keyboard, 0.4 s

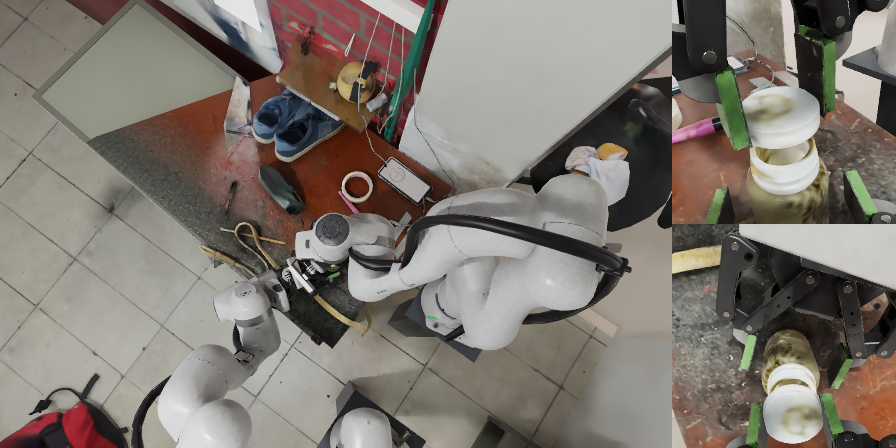R 2 1257 205, 1 100 0, -74 0 67, 39. L -1 1326 206, 88 24 41, 42 0 -91, 74. Camera 1373, 1 97 23, 100 -1 0

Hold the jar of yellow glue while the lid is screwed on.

R> f7 x39 L> d1 x44
